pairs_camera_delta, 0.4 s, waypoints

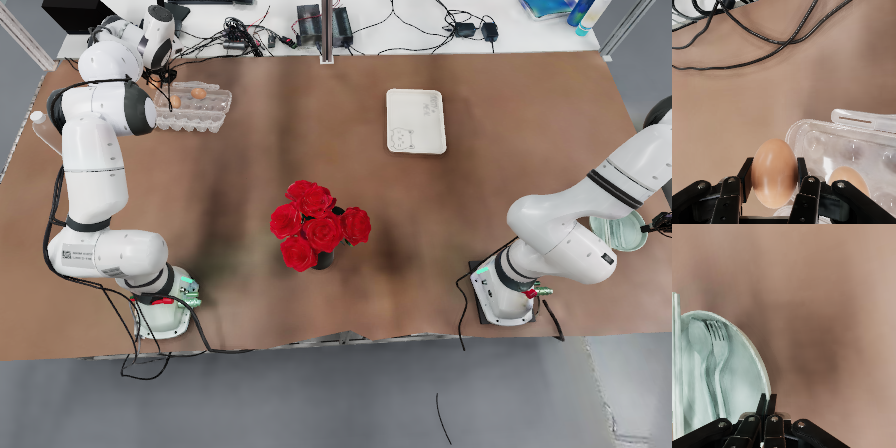R 1015 16 1202, -45 30 84, 88 31 36, 4. L -687 -536 1396, -46 27 84, 89 13 44, 43. Camera 1160, 1 -40 -91

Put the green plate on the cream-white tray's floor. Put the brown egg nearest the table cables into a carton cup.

R: position x=-140 y=-82 z=+22 rotation rx=-0.4 ry=+6.2 rz=+13.1 grip=-4 | L: position x=+1 y=+93 z=-63 rotation rx=-4.1 ry=+13.1 rz=-0.8 grip=-1
